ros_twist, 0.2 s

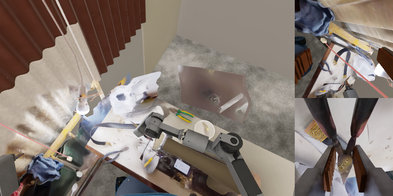R 446 23 78, 15 32 -93, -76 64 10, 17. L 219 493 362, 55 -3 -84, 84 6 55, 68. Camera 70 -23 1198, 45 0 -89, -4 -100 -2

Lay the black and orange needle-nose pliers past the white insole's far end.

right_twist: {linear: {x: 0.140, y: -0.211, z: 0.025}, angular: {x: 0.25, y: 0.18, z: 0.13}}
right_gripper: {position: 0.000}
left_twist: {linear: {x: 0.000, y: 0.000, z: 0.000}, angular: {x: 0.00, y: 0.00, z: 0.00}}
left_gripper: {position: 0.068}
